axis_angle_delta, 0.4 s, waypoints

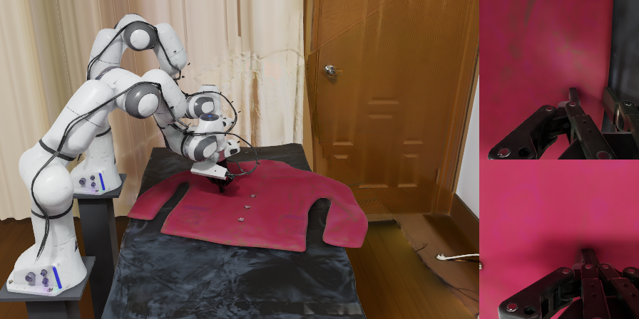R 481 202 23, 12 24 -96, -91 42 -1, 0. L 462 450 21, 9 -15 -98, -35 92 -17, 30. Camera 486 -1590 952, 3 91 -41, 100 -4 0

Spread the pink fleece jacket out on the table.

right position: -0.1 0.0 -0.1; rotation: -0.19 0.93 0.32 0.9; gripper: 0.0
left position: -0.1 -0.2 -1.9; rotation: -0.42 0.88 -0.20 0.4; gripper: 0.0
